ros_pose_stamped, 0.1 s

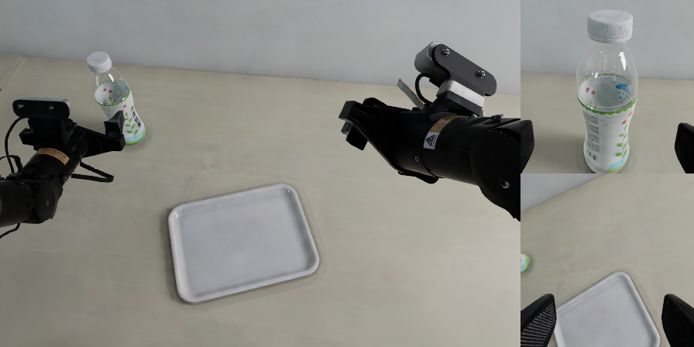R 318 -141 313, 63 30 -72, -8 -90 -44, 75. L 420 323 174, 95 6 -30, 5 -100 -1, 100. Camera -8 -33 702, 55 7 -83, 12 -99 0
right_pose: {position: {x: 0.3176, y: -0.1413, z: 0.3130}, orientation: {x: -0.921, y: 0.111, z: -0.316, w: 0.200}}
right_gripper: {position: 0.0746}
left_pose: {position: {x: 0.4199, y: 0.3226, z: 0.1742}, orientation: {x: -0.808, y: -0.018, z: -0.589, w: 0.021}}
left_gripper: {position: 0.0998}

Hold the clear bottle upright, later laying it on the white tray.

right_pose: {position: {x: 0.3178, y: -0.1410, z: 0.3130}, orientation: {x: -0.921, y: 0.109, z: -0.316, w: 0.199}}
right_gripper: {position: 0.0739}
left_pose: {position: {x: 0.4201, y: 0.3226, z: 0.1743}, orientation: {x: -0.807, y: -0.018, z: -0.589, w: 0.021}}
